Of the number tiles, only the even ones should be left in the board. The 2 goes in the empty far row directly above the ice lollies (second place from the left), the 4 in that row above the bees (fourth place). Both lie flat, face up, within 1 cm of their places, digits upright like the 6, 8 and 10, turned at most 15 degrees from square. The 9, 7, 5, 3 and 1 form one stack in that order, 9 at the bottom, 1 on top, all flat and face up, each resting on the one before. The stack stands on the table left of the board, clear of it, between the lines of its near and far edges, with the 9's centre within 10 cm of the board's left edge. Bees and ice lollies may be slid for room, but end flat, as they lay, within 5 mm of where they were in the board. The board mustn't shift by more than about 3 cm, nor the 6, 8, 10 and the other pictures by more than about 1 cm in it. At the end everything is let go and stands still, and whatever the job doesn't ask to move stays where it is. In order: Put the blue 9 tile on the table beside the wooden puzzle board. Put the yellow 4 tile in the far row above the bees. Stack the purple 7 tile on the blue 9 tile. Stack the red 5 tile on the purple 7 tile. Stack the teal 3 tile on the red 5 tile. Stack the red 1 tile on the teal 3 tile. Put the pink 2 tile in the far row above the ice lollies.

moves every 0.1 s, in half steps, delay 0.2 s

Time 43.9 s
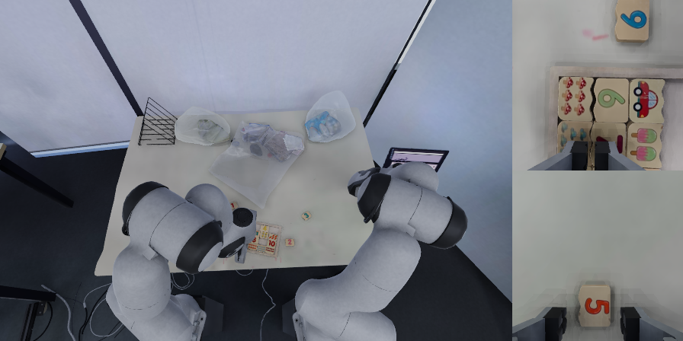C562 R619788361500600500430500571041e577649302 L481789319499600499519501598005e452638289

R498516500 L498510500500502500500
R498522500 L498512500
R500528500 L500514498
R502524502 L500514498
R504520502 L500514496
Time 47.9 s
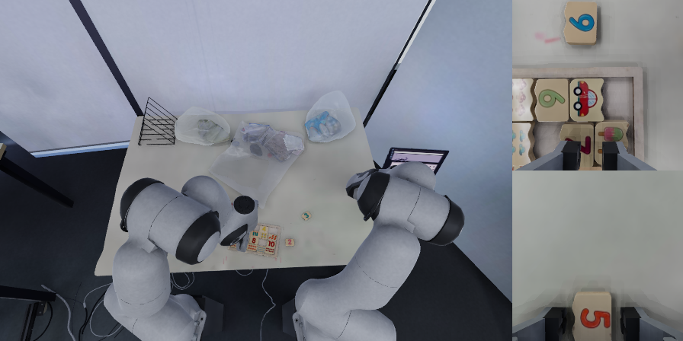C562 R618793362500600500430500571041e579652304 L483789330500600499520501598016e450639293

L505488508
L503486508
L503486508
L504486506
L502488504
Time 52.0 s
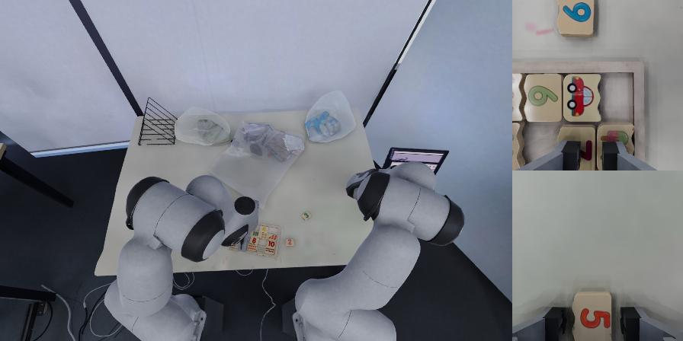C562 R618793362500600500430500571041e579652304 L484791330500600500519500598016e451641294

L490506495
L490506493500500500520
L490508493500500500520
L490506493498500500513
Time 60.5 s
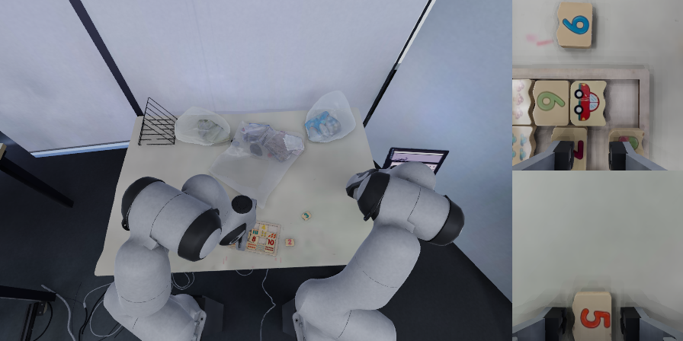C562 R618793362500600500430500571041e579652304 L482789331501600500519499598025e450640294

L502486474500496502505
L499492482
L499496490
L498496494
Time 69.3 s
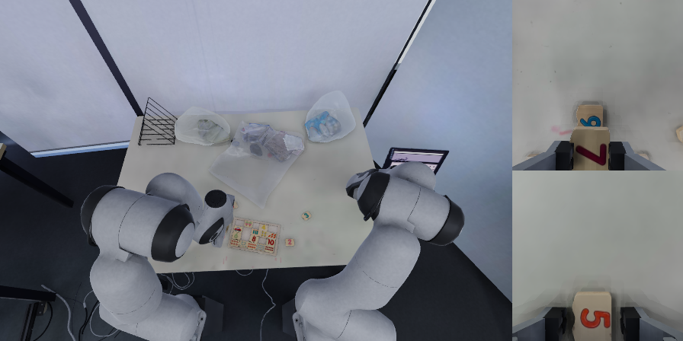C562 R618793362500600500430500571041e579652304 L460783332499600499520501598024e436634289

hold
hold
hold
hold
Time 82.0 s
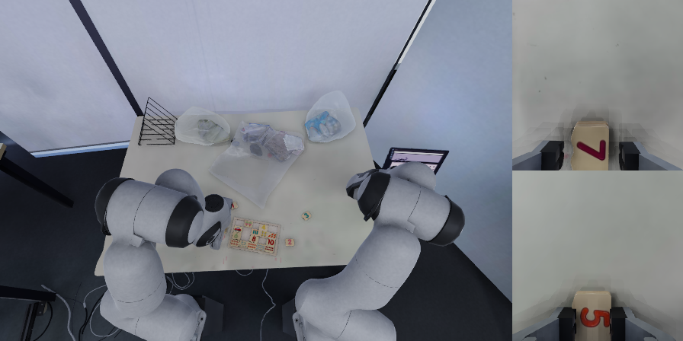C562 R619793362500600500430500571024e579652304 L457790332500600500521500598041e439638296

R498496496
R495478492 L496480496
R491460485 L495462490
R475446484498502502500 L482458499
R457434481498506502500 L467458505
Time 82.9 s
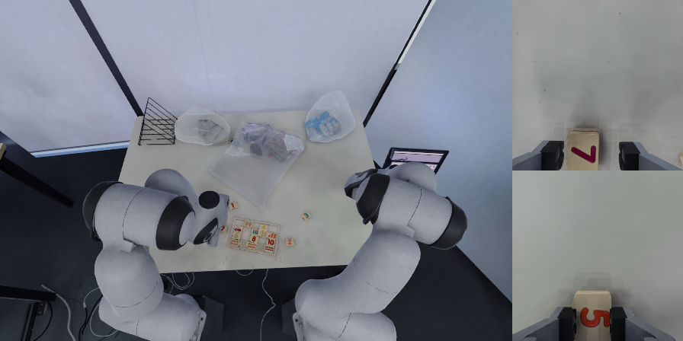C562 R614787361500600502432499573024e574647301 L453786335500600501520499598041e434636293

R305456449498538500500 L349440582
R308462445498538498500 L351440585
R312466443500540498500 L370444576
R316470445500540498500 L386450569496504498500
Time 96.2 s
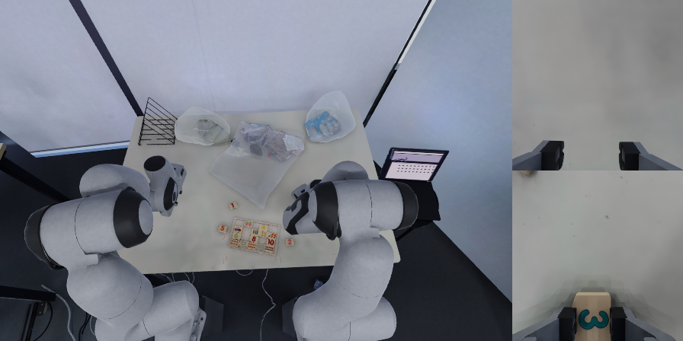C562 R547791348500600501444499583024e548641300 L411771359501600500521500598041e415632287

R383430463498530500500
R345444454496540500500
R326456448496546500500
R320470448496550500500
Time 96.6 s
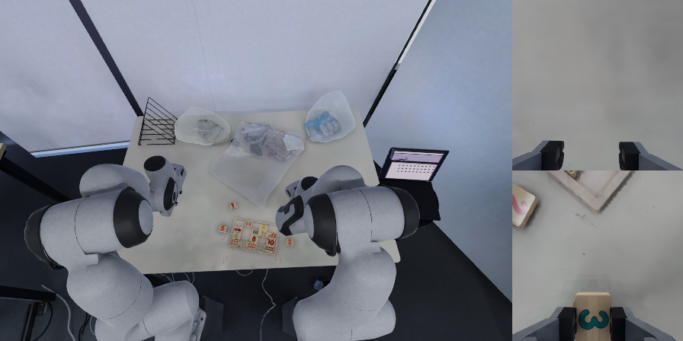C562 R535783347500600502453499588024e543636293 L411771359501600500521500598041e415632287

R321480450496552500500
R325488456496552500500
R324494464496552500500
R324494470496554500500
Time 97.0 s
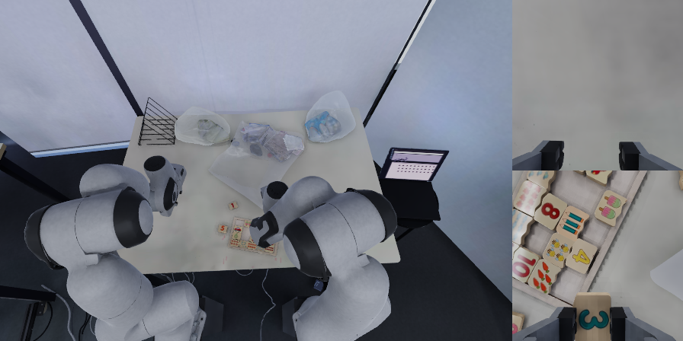C562 R506779340500600502475498597024e531633285 L411771359501600500521500598041e415632287

R322498472494554500500
R335498477494550500500
R349496482494546498500
R390500491494534498500
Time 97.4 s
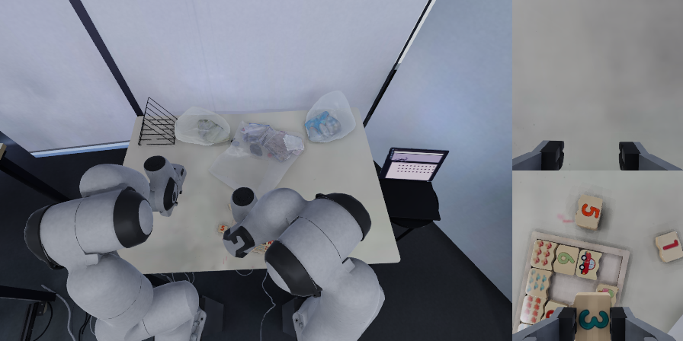C562 R478776334499600502500498600024e521634280 L411771359501600500521500598041e415632287

R424502498494526498500e469518508
R464518503494516498500e477520518
R488530505494510496500
R498534502494504496500
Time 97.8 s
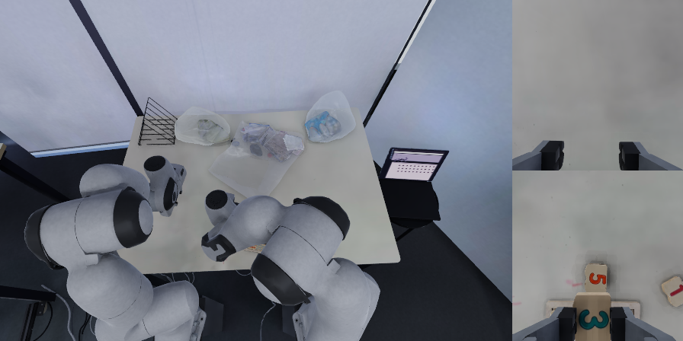C562 R460775331499600502517498599024e514637279 L411771359501600500521500598041e415632287

R500532502496502498500
R498524502
R498516502
R498510504
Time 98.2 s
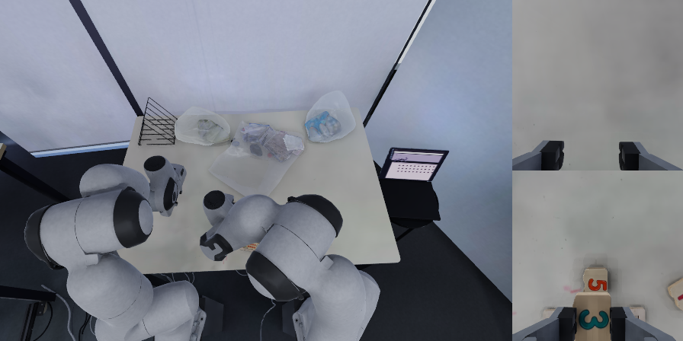C562 R460778331500600501519499598024e512639280 L411771359501600500521500598041e415632287

R496506504
R496506504
R498506502
R498506502
R498504500
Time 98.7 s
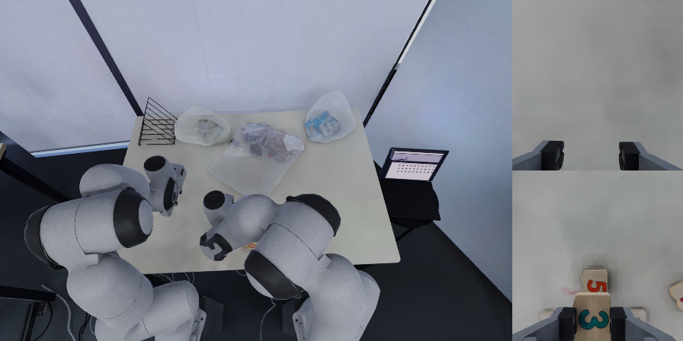C562 R460779332500600501519499598024e511639281 L411771359501600500521500598041e415632287

hold
hold
hold
hold
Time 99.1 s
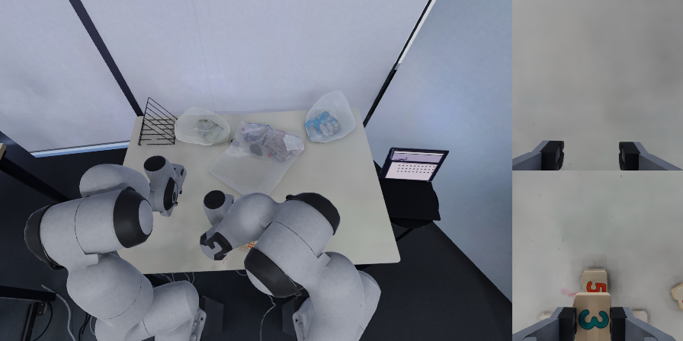C562 R459780332500600500520500598024e511640282 L411771359501600500521500598041e415632287

R494510502500498500500
R488520503500494500500
R486532503
R486540505
R492538505
R496532506
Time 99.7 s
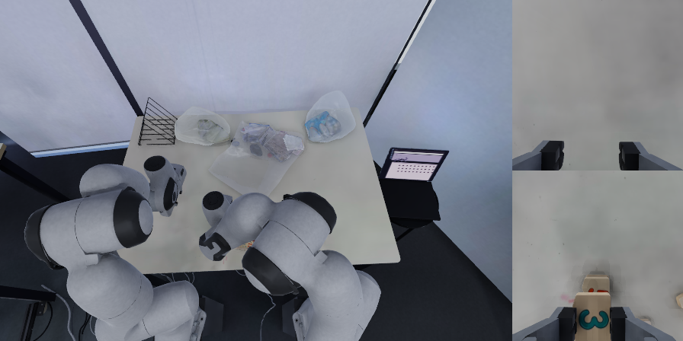C562 R458782331500600500519500598024e510641283 L411771359501600500521500598041e415632287

R498522504
R500512504
R500506504
hold
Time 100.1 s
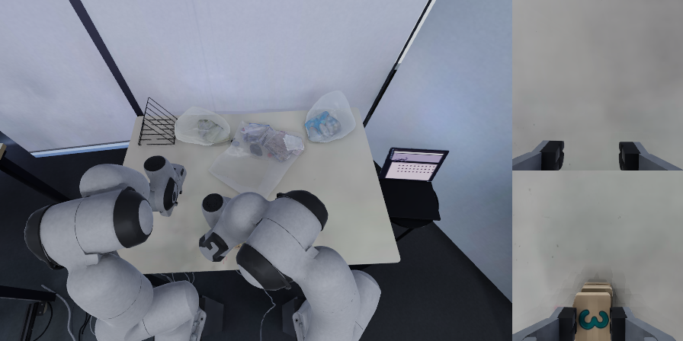C562 R457787332500600500518500598024e507644285 L411771359501600500521500598041e415632287

hold
hold
hold
R500500502500498500518
R500500500500498500518
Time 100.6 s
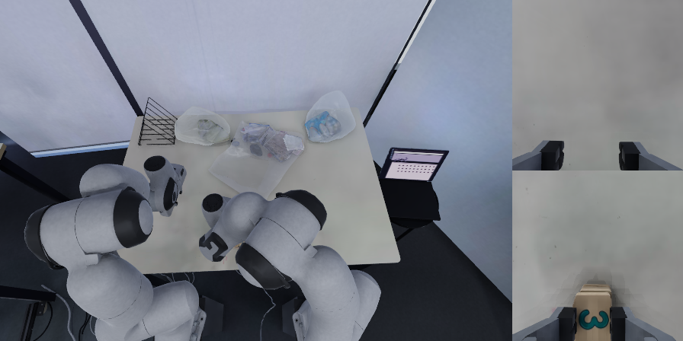C562 R457787332500600500518500598024e506645286 L411771359501600500521500598041e415632287

R500500500500498500512
hold
hold
hold
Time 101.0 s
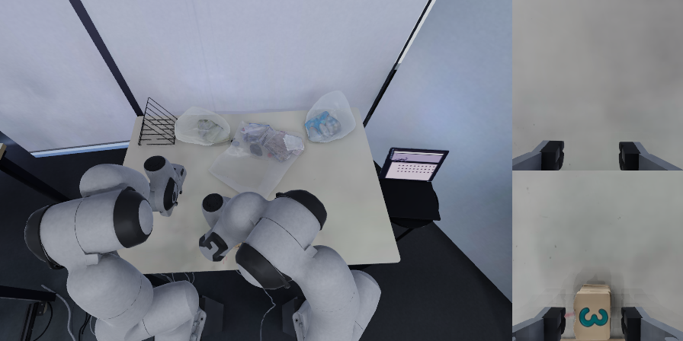C562 R457787332500600500517500599042e506645286 L411771359501600500521500598041e415632287

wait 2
R504482496
R509464493
R525456490500488500510
R543450487498478498510
R588452477498448498505 L516504499500496500500
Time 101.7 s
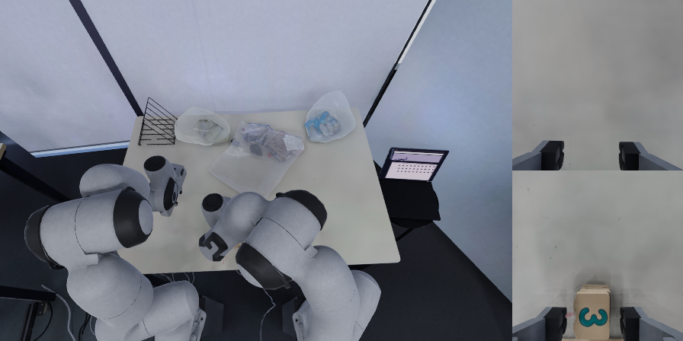C562 R457786332499600501516499599043e507644286 L411771359501600500521500598041e415632287

R627456466498424496500 L534508501500490500500
R664462457498398498500 L576518500500478500500
R686464452500384500500 L610526499500468502500
R697468447500374500500 L647536495500458502500
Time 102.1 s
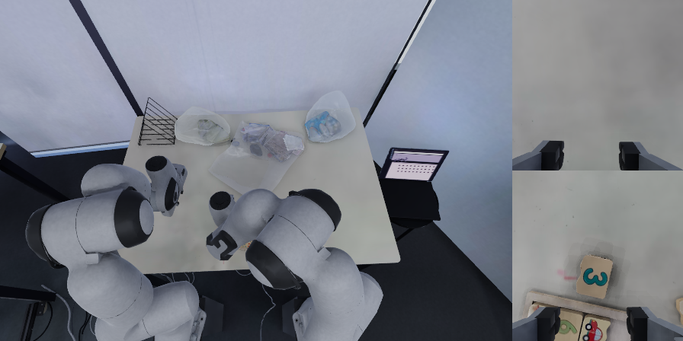C562 R466783332500600500489500599051e514640285 L413772359501600500518500598041e416632288

R701472446502370500500 L667540495500452502500
R697478443502368500500 L673544496500448502500
R693484443502368502500 L673544498500446502500
R675492446502378502500 L654542504500450502500
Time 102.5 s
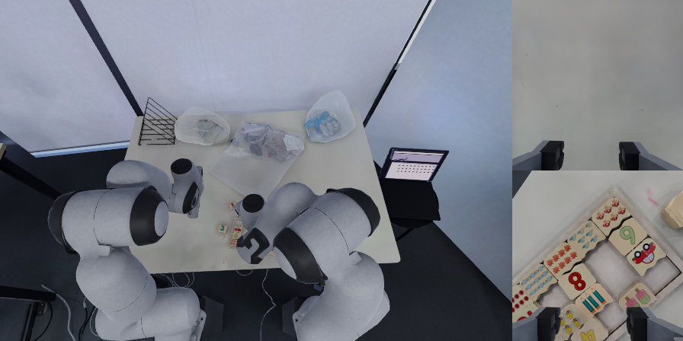C562 R494781328500600499432501573050e528634285 L435776359501600500498500600041e424634292

R656500450502388500500 L638540507500454502500
R616508457502416500500 L598532510500464500500
R579514466502440500500 L565524511500472500500
R538520475500466500500 L529526512500482500500
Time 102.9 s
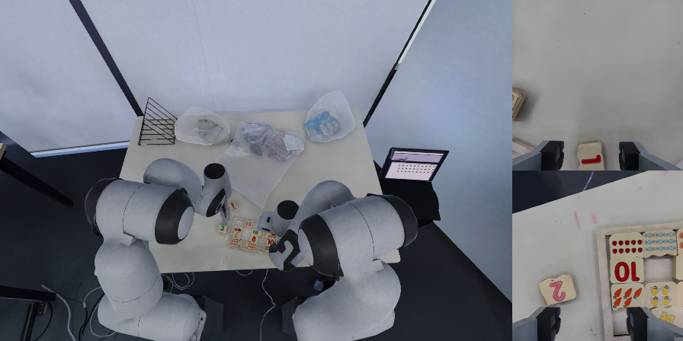C562 R520782323500600499402500520050e540632285 L460782357500600500475500597041e435638297

R513528483500482500500 L509530511500488500500
R501530486500492500500 L499528508500492500500
R499528488 L500526506
R501520492 L502518504
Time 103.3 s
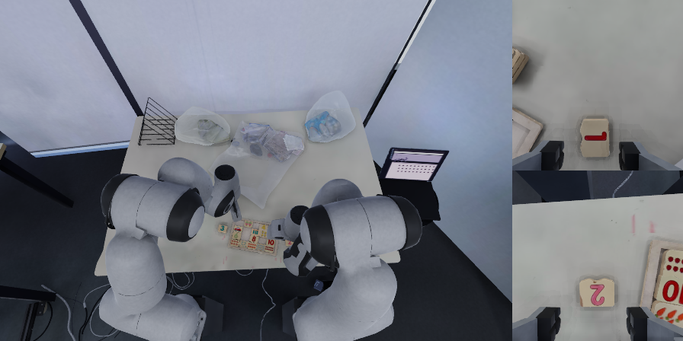C562 R528785320500600500400500501050e541633287 L466785358500600500467500595041e439641300

R502512498 L504508504
R502506500 L506502502
L504500502
L504498502
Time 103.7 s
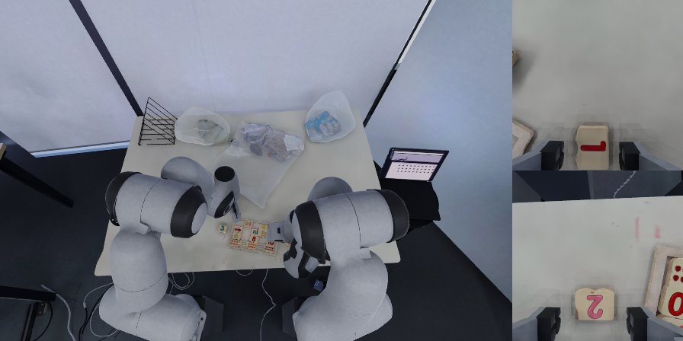C562 R527787319499600500400499500050e538635291 L465788358500600500467500594041e440643303

L504498502
hold
hold
hold
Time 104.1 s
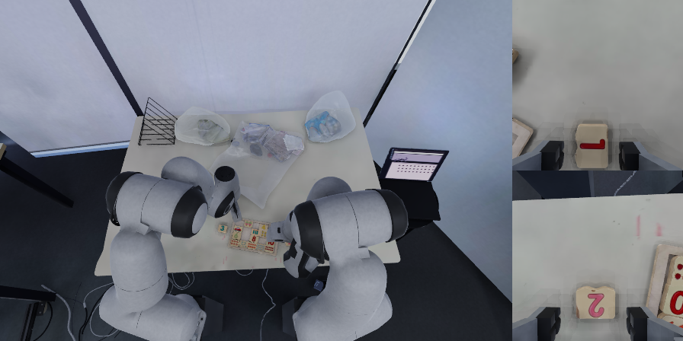C562 R527787319500600500400500500050e538635291 L466788359500600500466500594041e440643303

hold
hold
R500508500 L500508500
R498516500 L502514500
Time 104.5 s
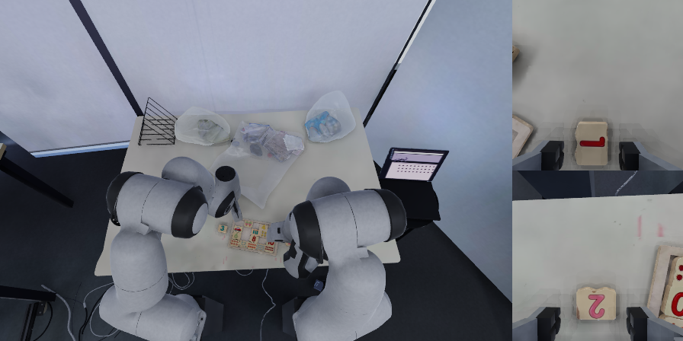C562 R527788319500600500400500499050e537635291 L466788359500600500465500594041e440643303

R498524500 L504522500
R498530500 L504526502
R498528504 L504522502
R500524506 L502518502
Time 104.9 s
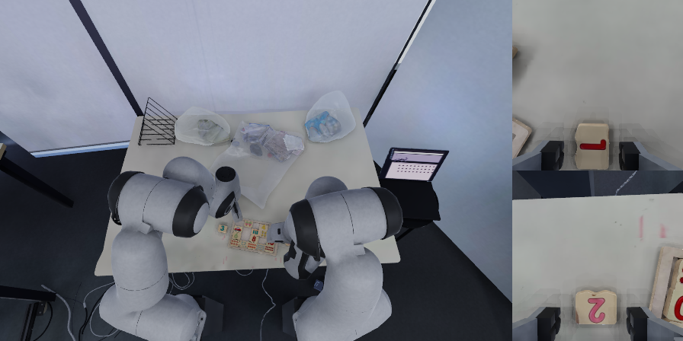C562 R527789319499600501400499499050e536637293 L466790359500600500465500594041e441644303

R500516506 L502510504
R500510506 L502506504
R500504506 L502502502
R498502506
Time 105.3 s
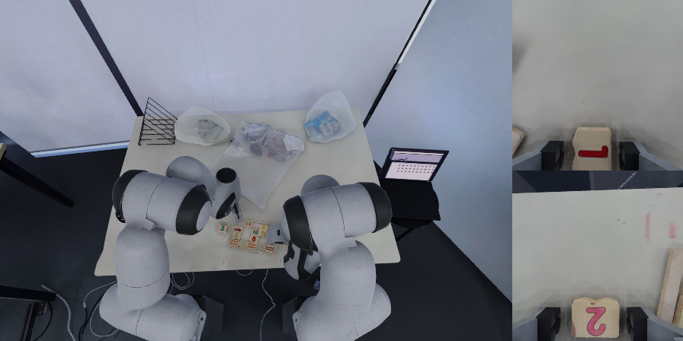C562 R527792318499600500400499499050e533639296 L466792359500600499465500594041e441646305

R498500506
R498500506
R498500504
hold
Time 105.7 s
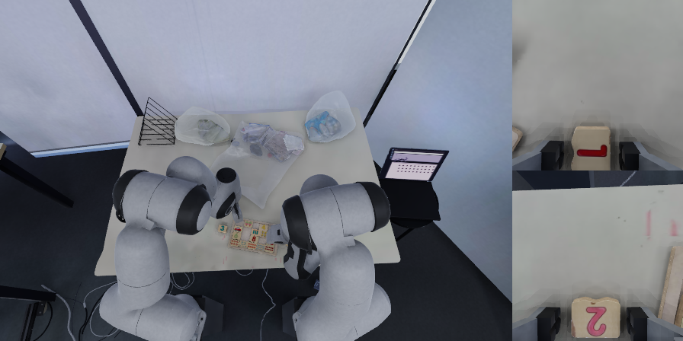C562 R527792319500600500400500499050e533640297 L467792359500600500465500594041e442646305

hold
hold
L500500500500500500480
L500500500500500500480
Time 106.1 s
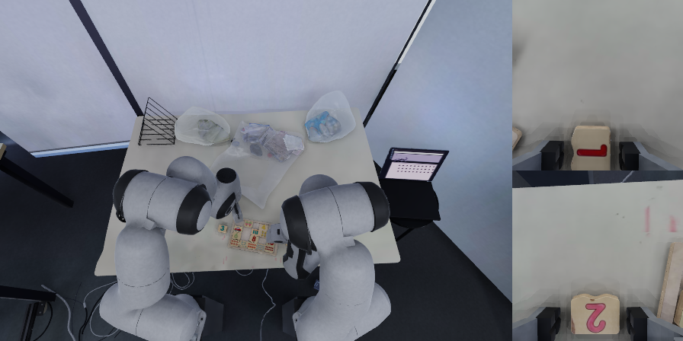C562 R527792319500600501400500500050e533640296 L467792359500600500465500594041e442646305

L500500500500500500492
hold
hold
hold
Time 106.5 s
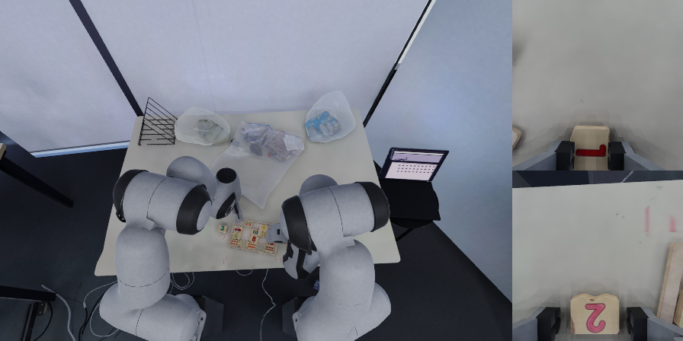C562 R527792319500600501400500500050e533640297 L467792359500600500465500594024e442646305

R502502500 L496482496500500500507
R502504500 L495464492
L492456475500508500500
L487450459500518500500
L477436416500542502500
L467424381498562502500
L459414358500574500500
L453408352500578500500
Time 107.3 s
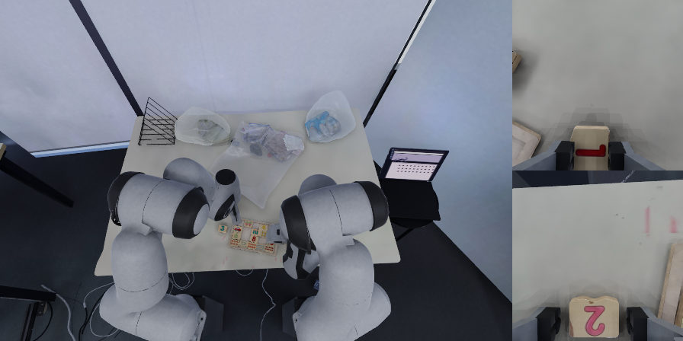C562 R527793319500600500400500500050e532640297 L466788354500600500475500597024e440642301

L453420378502564500500
L457434406504548500500
L466464443504530500500
L477490466504518500500
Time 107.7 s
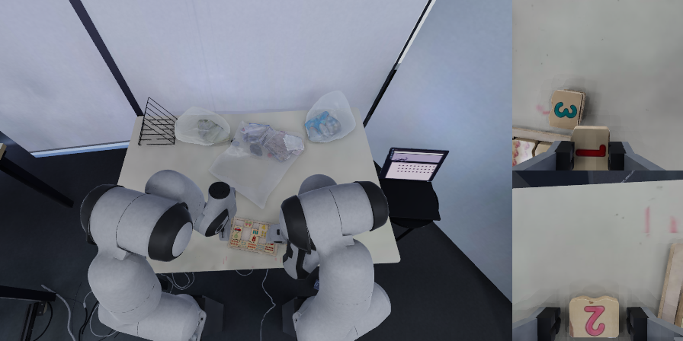C562 R527793319500600500400500500050e532640297 L463780337500600498507502600024e435633289

L483504481502512500500
L487510489502508500500
L489510493500506500500
L490508493
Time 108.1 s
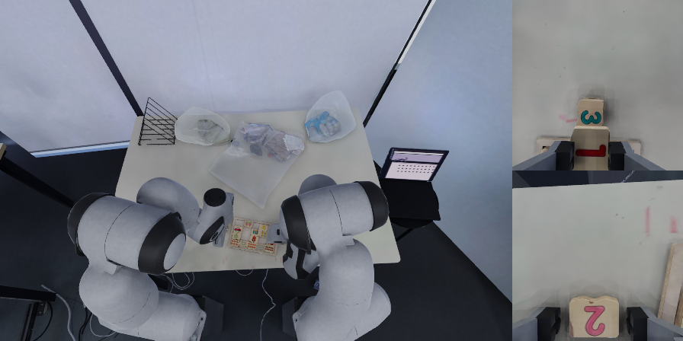C562 R527793319500600500400500500050e532640297 L461778332500600500516500599024e433630283

L494504494
L494502496
L494500496
L494500496
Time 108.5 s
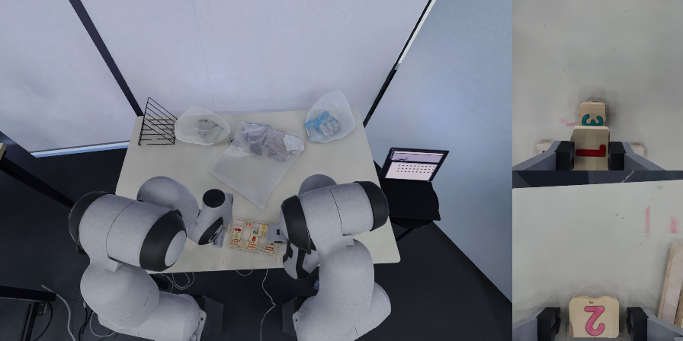C562 R527793319500600500400500500050e532640297 L460779332501600500516500599024e433631285

L494500496
L494500498
L494500498
L494498500
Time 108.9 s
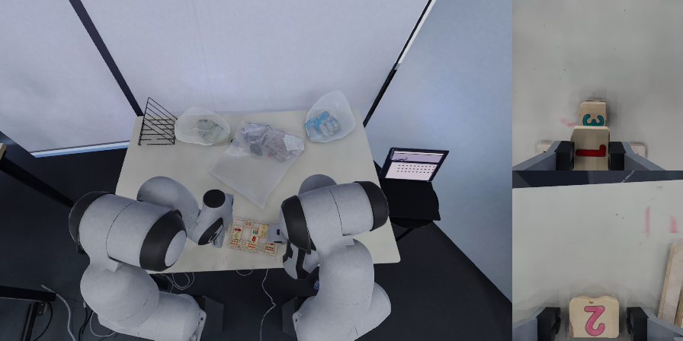C562 R527793319500600500400500500050e532640297 L460779331500600500517500598024e433631285

L496498500
hold
hold
hold
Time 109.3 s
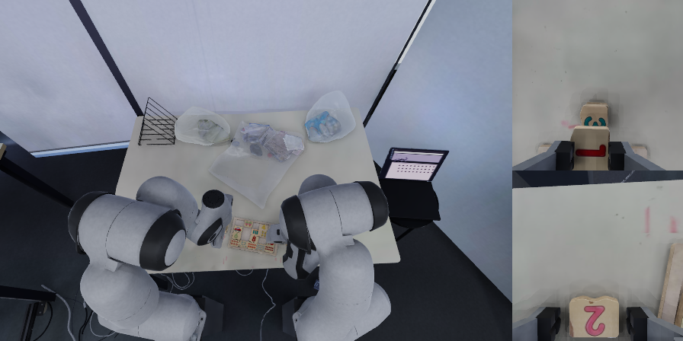C562 R527793319500600500400500500050e532640297 L459779331500600500517500598024e433631285

L494508502
L488518503
L486530503
L488540503
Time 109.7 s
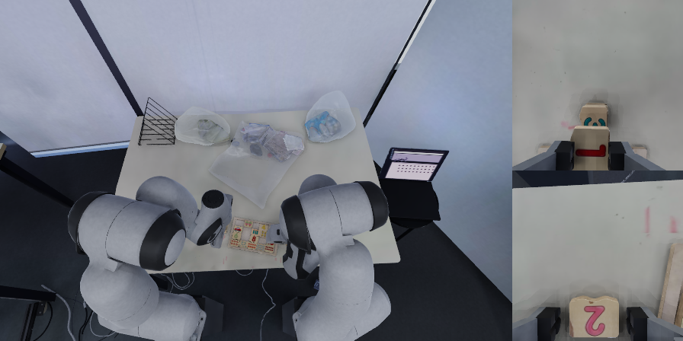C562 R527793319500600500400500500050e532640297 L459779331500600500518500598024e433631285

L496542502
L506538500
L512530503
L513522507
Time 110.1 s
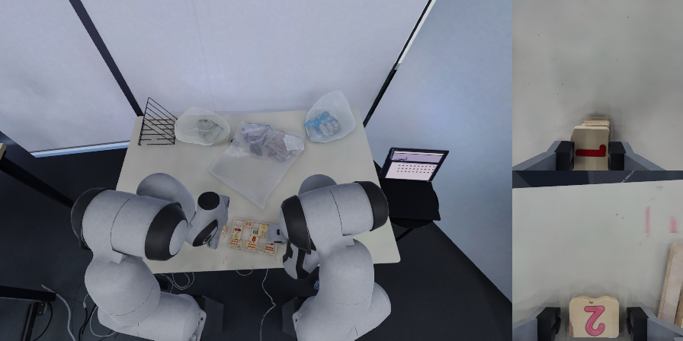C562 R527793319500600500400500500050e532640297 L455783331501600500519500598024e433633289

L513514509
L511510509
L509508509
L509508509
